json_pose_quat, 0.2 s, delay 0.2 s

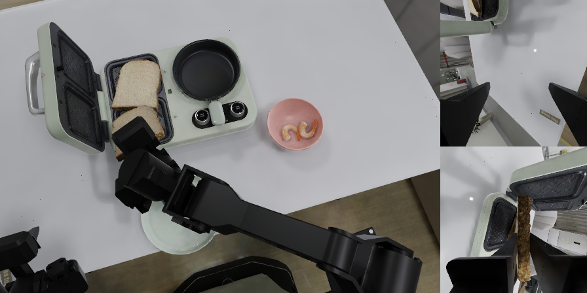R 390 104 151, 77 35 -53, 47 24 85, 14. L 231 305 148, 72 4 -69, -69 -4 -72, 85. Camera 148 -2 766, 31 -7 -95, -23 -97 -1
{"right": {"position": [0.390, 0.104, 0.151], "rotation": [0.267, 0.463, 0.741, 0.406], "gripper": 0.014}, "left": {"position": [0.231, 0.305, 0.148], "rotation": [0.286, -0.669, 0.630, -0.272], "gripper": 0.085}}

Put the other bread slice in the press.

{"right": {"position": [0.393, 0.107, 0.136], "rotation": [0.267, 0.464, 0.739, 0.409], "gripper": 0.013}, "left": {"gripper": 0.086}}
